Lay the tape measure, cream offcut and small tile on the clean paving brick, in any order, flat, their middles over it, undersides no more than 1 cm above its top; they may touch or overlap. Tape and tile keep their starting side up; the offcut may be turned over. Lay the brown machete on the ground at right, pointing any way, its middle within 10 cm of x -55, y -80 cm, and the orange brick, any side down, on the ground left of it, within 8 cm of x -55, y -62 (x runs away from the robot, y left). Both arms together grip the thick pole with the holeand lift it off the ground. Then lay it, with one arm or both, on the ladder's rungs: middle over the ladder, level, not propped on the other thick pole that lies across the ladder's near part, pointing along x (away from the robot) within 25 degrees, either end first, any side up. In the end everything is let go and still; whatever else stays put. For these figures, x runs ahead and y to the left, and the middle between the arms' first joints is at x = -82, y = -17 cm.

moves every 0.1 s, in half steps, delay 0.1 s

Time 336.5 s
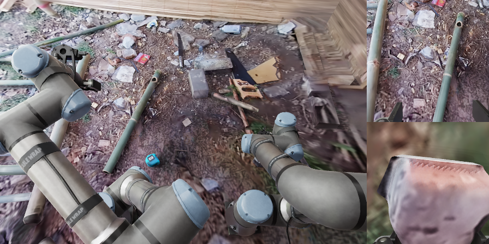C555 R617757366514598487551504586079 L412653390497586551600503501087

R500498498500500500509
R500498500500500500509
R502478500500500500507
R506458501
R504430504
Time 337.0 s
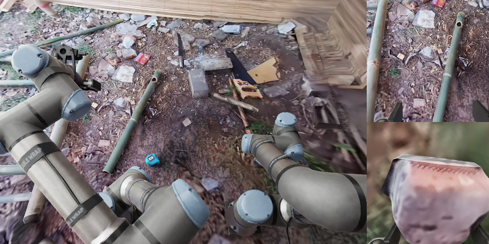C555 R618756366514598487551505586088 L412653390497586551600503501087

R501406506
R499400506500500500470
R499400506500500500470
R498424504500500500470
R498448504
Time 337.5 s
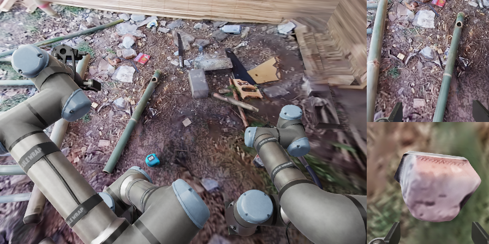C555 R618744366513598487551505586080 L412653390497586551600503501087

R498470504500500500486
R500484504
R500492504
R500496502
hold
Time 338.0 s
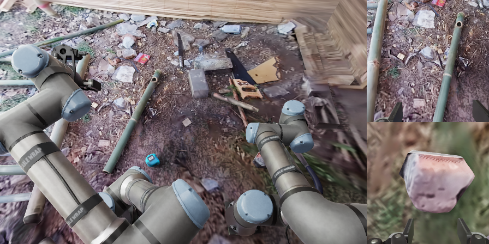C555 R618739367513598486551505586058 L412653390497586551600503501087

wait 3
L496502504
L482504516496502500500
L462512534494504501500
L438522558488508503500
L415536584484512502500
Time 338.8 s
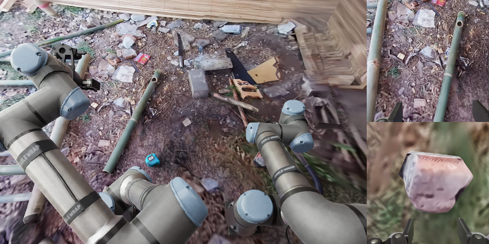C555 R618738367513598487551504586058 L410653392497587550600503500087

L392556609479516504500
L373580634476520503500
L361610656473522505500
L355642674469524505500
L387620639475520505500
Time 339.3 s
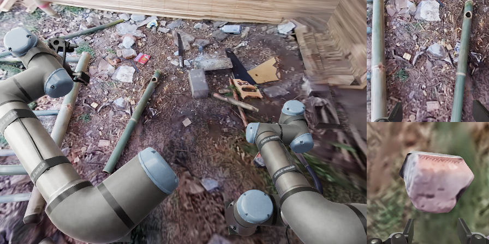C555 R618739367513598487551505586058 L394662408500591540600504491087

L390648647473522505500
L393678656473524505500
L419648624477520504500
L417684636475522505500
L423716641473524505500
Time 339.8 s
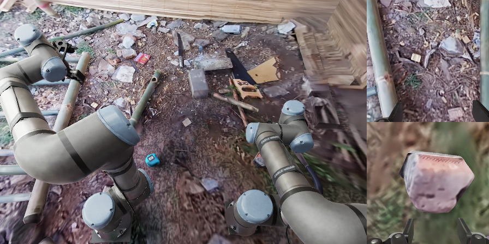C555 R618739367513598487551505586058 L377685431501596527598505479087

L440678612479520504500
L445712619477522506500
L454736616475524505500
L466692591479518504500
L473714588479520504500
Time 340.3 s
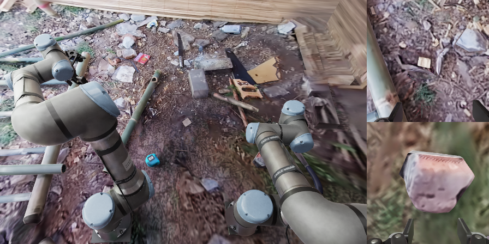C555 R618739367513598486551505586058 L367715449501599515595504468087

L480724580479520504500
L486734575479522504500
L493728566479520504500
L499698550481518504500
L500652534486514503500
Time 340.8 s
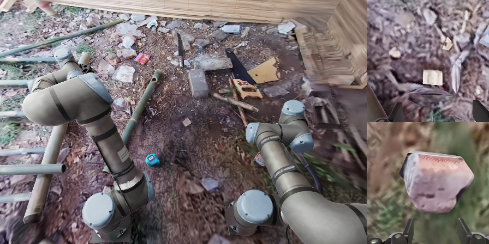C555 R618739367513598487551505586058 L364748461500600504591501458087

L502600522492508503500
L501558512496506502500
L501530506
L500514504
L500508502
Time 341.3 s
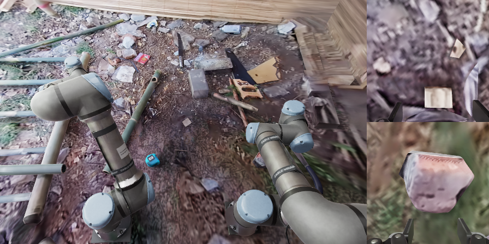C555 R618739367513598487551505586058 L365763464499600500589500454087

L500504502
hold
hold
hold
hold
L502500500498498502464
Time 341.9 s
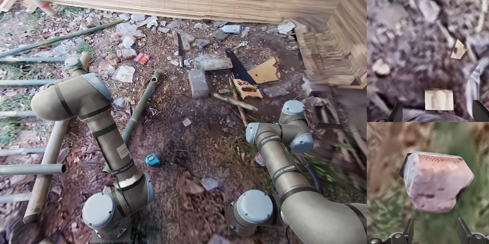C555 R618739367513598487551505586058 L365763464499600500588501453087

L502502498496496504464
L502504498496496504464
L504504498493496505490
L504506498493496505476
L504506498496496504490
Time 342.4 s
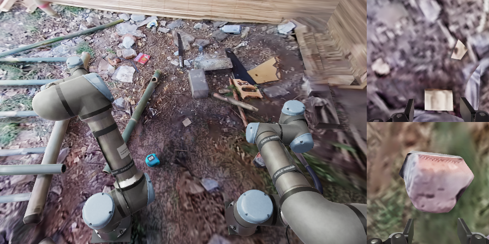C555 R618739367513598487551505586058 L365764464498600498589501454056

L504506498496498504500
L502506500
L502506500
L500506500
L500508500
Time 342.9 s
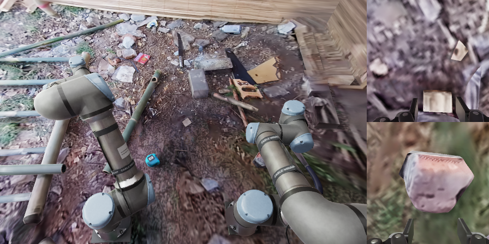C555 R618739367513598487551505586058 L365764464496600496589502455051

L500506498
L500508498
L500508500
L500508498
L500508498
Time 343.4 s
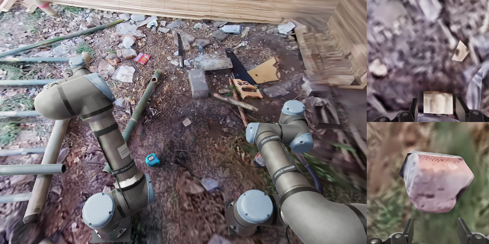C555 R618739367513598487551505586058 L365765465496600496589502455051

L500508498
L500508498
L500508498
L500510498
L500508498
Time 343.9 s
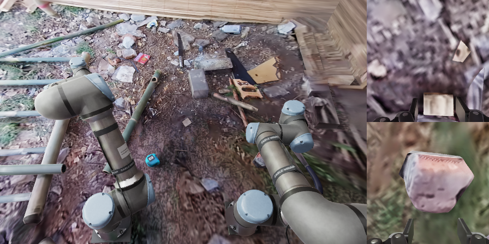C555 R618739367513598487551505586058 L365766465496600496589502455051

L500508496
L500508496
L500508496
L500508498
L500510498
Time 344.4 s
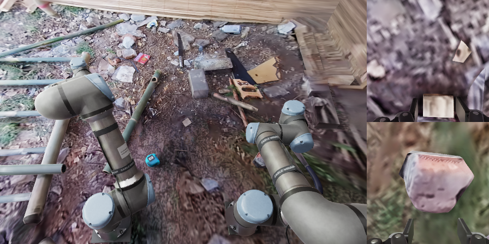C555 R618739367513598487551505586058 L365767465496600496589502455051

L500508498
L500510498
L500510496
L500500500
hold
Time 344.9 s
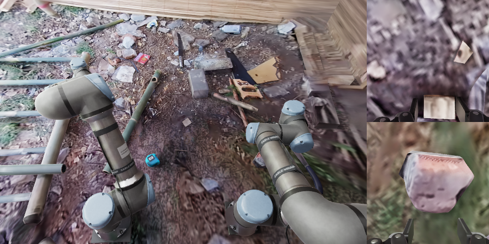C555 R618739367513598487551505586058 L365767465495600496589503455051

L500498500
L500496498
L500494500
L500494500
L500496500
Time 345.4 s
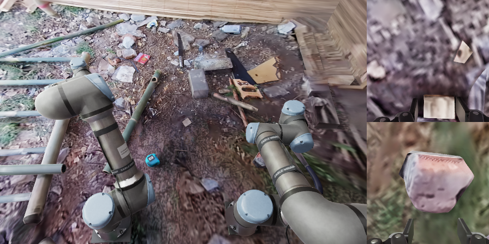C555 R618739367513598487551505586058 L365767465496600496589502455051

L500496500502500500460
L500498500502500500460
L500498500502500500460
hold
L500500498500500500460
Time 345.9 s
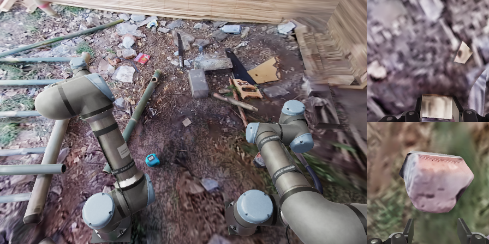C555 R618739367513598487551505586058 L365767465495600496589502455039

L500500500500500500461
L500500500500500500461
L500500500500500500461
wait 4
L500490500
L502470500
L517444510
L530422519
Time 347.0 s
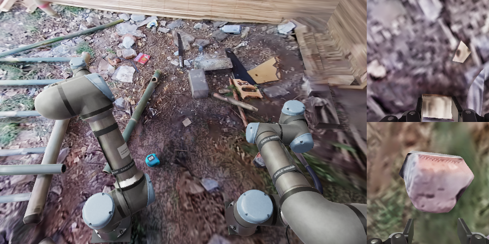C555 R618739367513598487551505586058 L365766465496600496589502455039

L547410531
L558404538
L560410538
L560416538
L545438529
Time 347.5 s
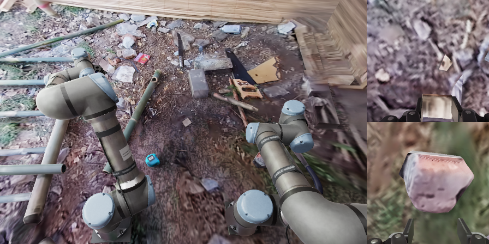C555 R618739367513598487551505586058 L372753469496600496589502455039

L530460519
L517480510
L510492505
L500500500
L500500500
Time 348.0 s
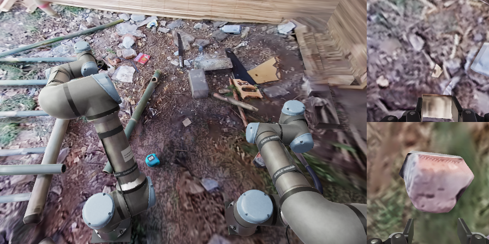C555 R618739367513598487551505586058 L376748472496600496589502455039

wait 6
L519498514500504500490
L573496548500516500490
L661492595500532498490
L769492641500552496490
L741494622500546496490
L688498588500536498490
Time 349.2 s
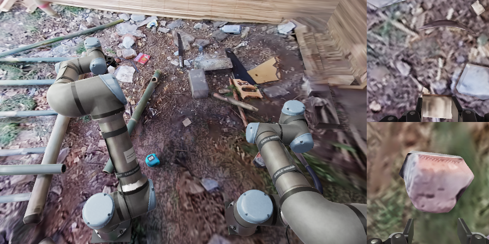C555 R618739367513598487551505586058 L392746481496600497584502445039

L756496593500546498490
L700498567500536498490
L817496581500554496490
L757498559500544496490
L699500541500534498490
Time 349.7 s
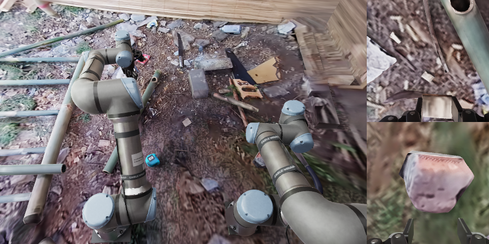C555 R618739367513598487551505586058 L427745495496600499569502428039

L786500532500546498490
L725500522500536498490
L837500507500554496490
L772500498498542498490
L706502493498532498490
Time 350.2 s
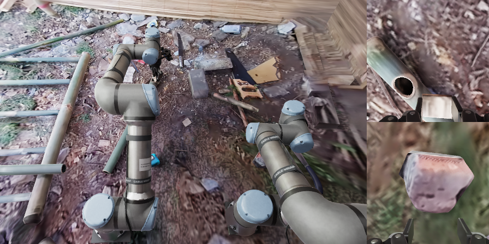C555 R618739367513598487551505586058 L466744500498600500552501414039

L764502471498542498490
L702504473498532498490
L769504450500542498490
L710504456500534498490
L725504441500536498490
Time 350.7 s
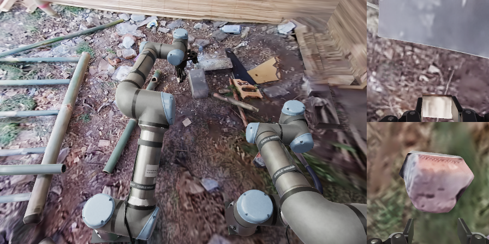C555 R618739367513598487551505586058 L502744497499600500534500406039

L691504446498530498490
L639504456498522498490
L592506469498514500490
L550506483500508500490
L525506491
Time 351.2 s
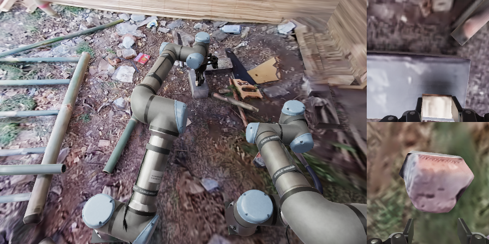C555 R618739367513598487551505586058 L527744491500600500520500402039

L513506495
L506506497
L502506498
L500506498
L498504500
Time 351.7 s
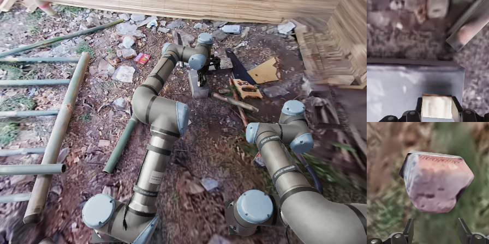C555 R618739367513598487551505586058 L530744490500600500519500402039

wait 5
L498500502
L500502500
L500504500
L500506500
L500508500
L500506500
L500506500
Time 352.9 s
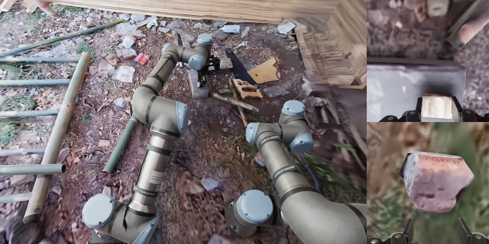C555 R618739367513598487551505586058 L530745490500600500519500402039

L502508500
L502506500
L502508500
L502508500
L502506500
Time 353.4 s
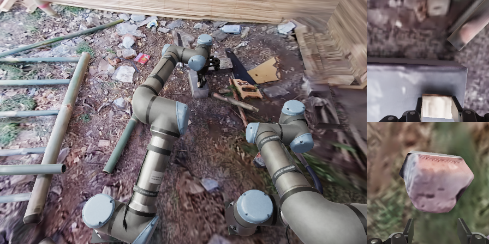C555 R618739367513598487551505586058 L529746490500600500519500402039

L502506500
L502506500
L502506498
L502508498
L500500500
hold
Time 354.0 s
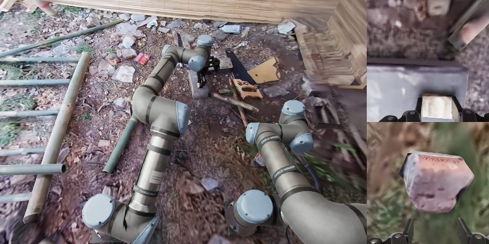C555 R618739367513598487551505586058 L530747490500600500519500402039

hold
L500496498
L500494498
L500492498
L502490498
L502488500
L504488500
L504488502
L504492502
L502496500
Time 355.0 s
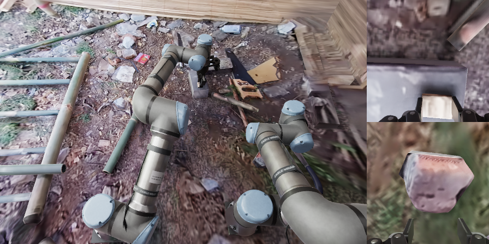C555 R618739367513598487551505586058 L530746490500600500519500402039

hold
hold
hold
L502498500500500500517
L502498500500500500517
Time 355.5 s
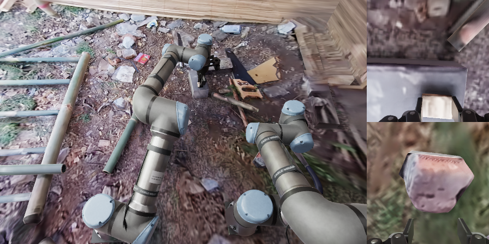C555 R618739367513598487551505586058 L530745490500600500519500402039

L500498500500500500517
L500498500500500500517
L483466494500500500540
L465432490500500500533
L465434490500500500531
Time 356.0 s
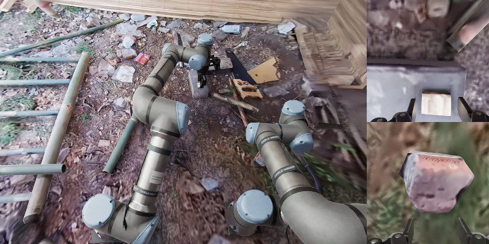C555 R618739367513598487551505586058 L530744490500600500519500402056

L471442493500500500531
L480464496500500500520
L490478499500500500506
L494488499
L496492500
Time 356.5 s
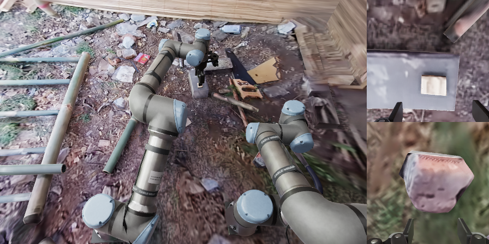C555 R618739367513598487551505586058 L526738489500600500519500402086

L498492502
L498494500
hold
hold
hold
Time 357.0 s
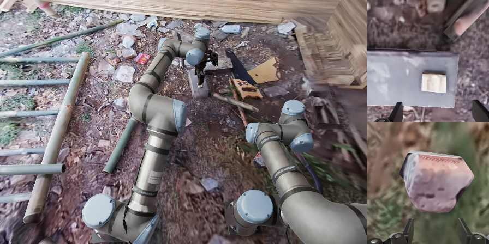C555 R618739367513598487551505586058 L525736489500600500519500402086

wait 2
L498502502
L486498499
L470492497500498498500
L448486493498496496500
L425478484499494494500
L404474476499494492500
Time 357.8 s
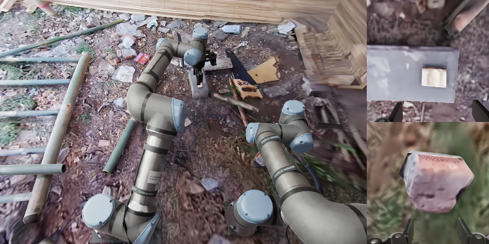C555 R618739367513598487551505586058 L522736488500600500520500402086

L385470464499492492500
L368470450499492490500
L356470433499490490500
L346472415499490488500
L342476395499488486500
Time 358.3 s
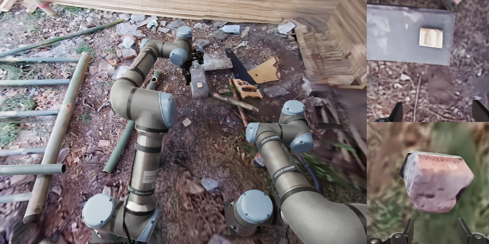C555 R618739367513598487551505586058 L505731483505600499524498403086

L340482377499488486500
L344490357499488486500
L352498340499488486500
L361506327501488486500
L374514316501486486500
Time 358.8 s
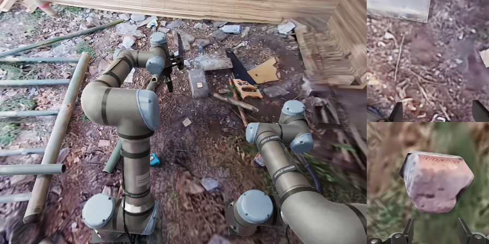C555 R618739367513598487551505586058 L481729464512599500529496405086

L387522309503486486500
L404528307503488486500
L419534311503488486500
L435538318503490488500
L449540330503490488500
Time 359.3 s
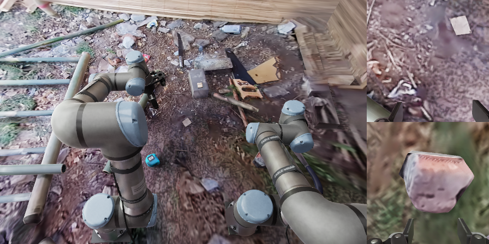C555 R618739367513598487551505586058 L464732436519598502535495407086

L462540347503492490500
L472538368503492492500
L481532393503494494500
L488524424502496496500
L493516451
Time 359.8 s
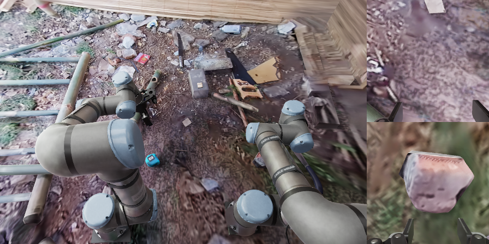C555 R618739367513598487551505586058 L458737414524597505539495408086

L497510474
L499506486
L501502494
hold
hold
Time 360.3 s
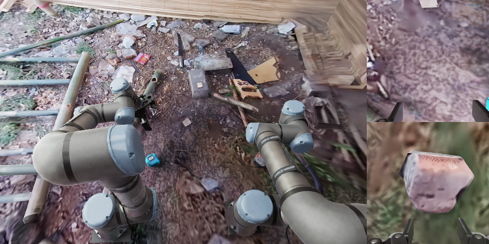C555 R618739367513598487551505586058 L458738409524597505540495408086

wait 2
L497504488
L496512459500498498500
L495524415503496494500
L495540371505492492500
L501558333507490491500
L510572310507488491500
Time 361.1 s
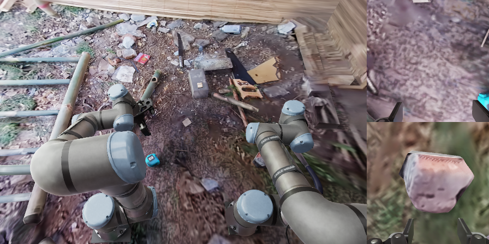C555 R618739367513598487551505586058 L457741401526596507541495409086

L520580307507488491500
L526580326507490491500
L524566364505492492500
L520548410505496494500
L512530447
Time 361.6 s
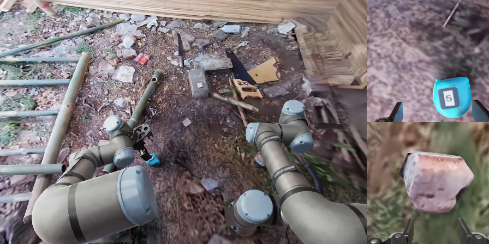C555 R618739367513598487551505586058 L460752374530595511546496411086

L507516473
L503508488
L501502494
hold
hold
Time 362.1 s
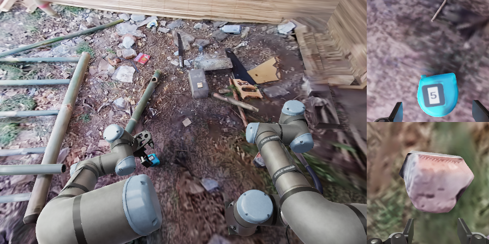C555 R618739367513598487551505586058 L461754370531594513546496412086

hold
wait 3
L504510500496498498500
L508520499494498495500
L510530501494498495500
L514536501
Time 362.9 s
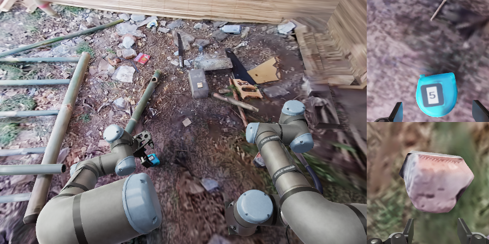C555 R618739367513598487551505586058 L461755369532594512547495412086

L514540501
L516542504
L516542504
L516540504
L512532501
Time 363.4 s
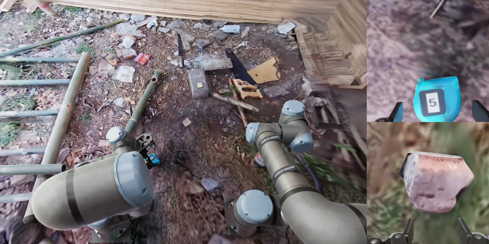C555 R618739367513598487551505586058 L463761370533594511547493412086

L510524501
L506514501500500500489
L504508500500500500489
L502504500500500500489
hold
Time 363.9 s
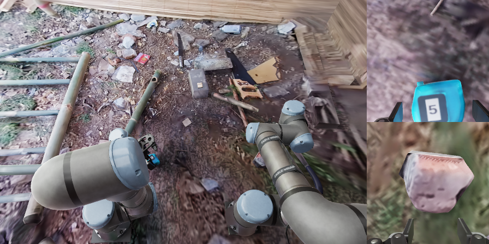C555 R618739367513598487551505586058 L464764370533594511547493412083

hold
hold
hold
hold
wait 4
L500500500500500500460
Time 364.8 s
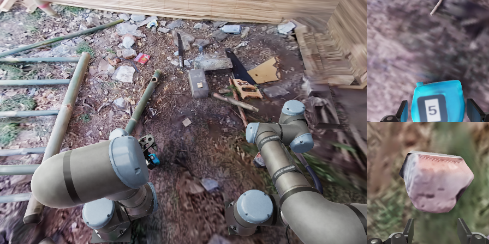C555 R618739367513598487551505586058 L464765370533594510547493412075

L500500500500500500460
L500500500500500500460
hold
L500500500500500500460
L500500500500500500460
